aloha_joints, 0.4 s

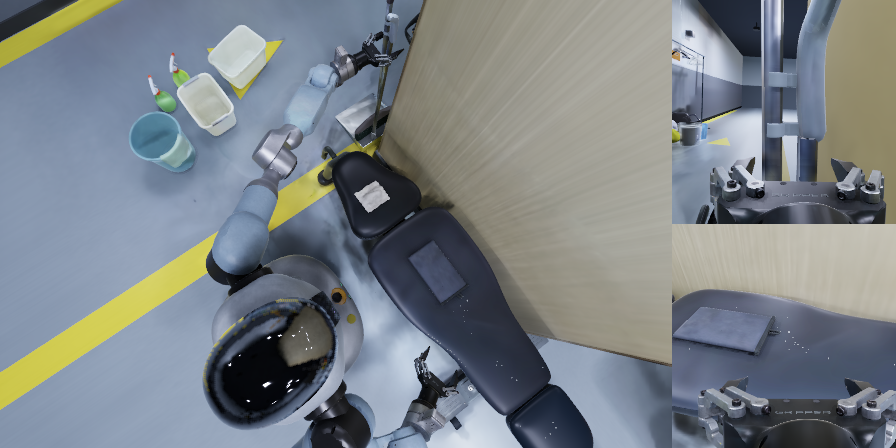R joints -111 77 72 135 19 -33 -38, 297 -335 565, 78 21 -59, 25 -97 -2, 104. L joints 6 -52 -20 -19 -34 -13 37, 795 600 651, 100 -6 -1, -6 -100 3, 83. Camera 143 26 1634, 11 16 -98, 82 -57 0
[0.110, -0.914, -0.357, -0.329, -0.590, -0.230, 0.644, 0.80, -1.938, 1.347, 1.253, 2.355, 0.326, -0.568, -0.662, 1.00]

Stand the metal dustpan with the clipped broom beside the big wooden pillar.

[0.123, -0.909, -0.365, -0.344, -0.596, -0.231, 0.642, 0.81, -1.938, 1.347, 1.253, 2.355, 0.326, -0.568, -0.662, 1.00]
